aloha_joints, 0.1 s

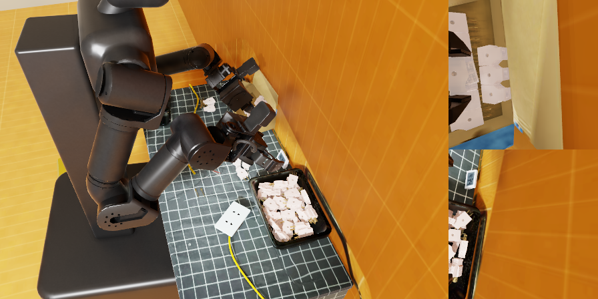R joints 27 -9 -9 -160 -20 81 0, 355 -218 261, 78 15 -60, 17 -99 -3, 105. L joints 7 16 -10 -114 43 63 35, 435 193 73, 62 1 -79, 0 -100 -1, 46. Camera 1 -921 1094, 19 66 -73, 96 -28 0
[0.124, 0.283, -0.166, -1.994, 0.742, 1.108, 0.616, 0.44, 0.472, -0.154, -0.162, -2.794, -0.348, 1.410, 0.008, 1.00]

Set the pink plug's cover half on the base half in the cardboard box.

[0.098, 0.299, -0.178, -1.965, 0.796, 1.086, 0.648, 0.33, 0.472, -0.154, -0.162, -2.794, -0.348, 1.410, 0.008, 1.00]
